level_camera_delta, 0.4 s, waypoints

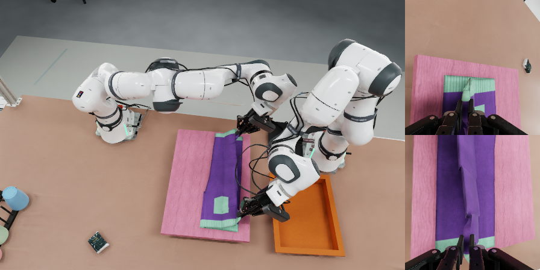R 169 1184 842, -54 83 -15, -84 -54 9, 11. L 151 1186 448, -68 70 -21, -72 -69 7, 12. Camera 1334, 0 82 57, 100 0 0

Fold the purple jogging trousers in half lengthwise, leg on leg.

R504498495495496498489 L497497496500500503489
